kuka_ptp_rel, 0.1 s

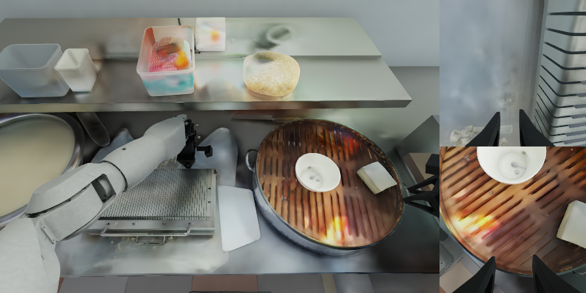R joints -24 -108 59 122 -65 -19 20, 379 -437 314, 36 36 -86, 70 -71 -1, 35. L joints 49 27 -73 -54 -19 26 76, 624 196 40, -18 2 -98, -98 -1 18, 18. Torso joints -135. Base. Camera 161 59 849, 57 0 -82, 1 -100 0

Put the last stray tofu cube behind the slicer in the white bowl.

R: GRIP(35.5)
L: PTP_REL {A1 0.10, A2 -0.68, A3 -0.08, A4 1.21, A5 0.20, A6 -0.75, A7 0.38}
L: GRIP(18.3)
